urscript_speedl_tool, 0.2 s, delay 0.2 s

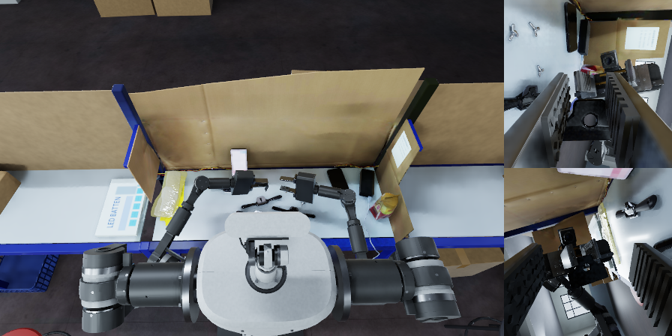R 121 1119 673, -93 16 32, 7 96 -29, 52. L 37 1118 677, 96 23 15, 23 -97 4, 22. Camera 1281, -1 83 56, 100 2 0

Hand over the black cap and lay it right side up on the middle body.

speedl(in_tool([0.114, 0.044, -0.008, -0.60, 1.18, 1.21]), a=5) # right
rq_move(97) # right
speedl(in_tool([-0.050, -0.113, 0.035, 1.83, 0.38, 0.06]), a=5) # left
rq_move(205) # left
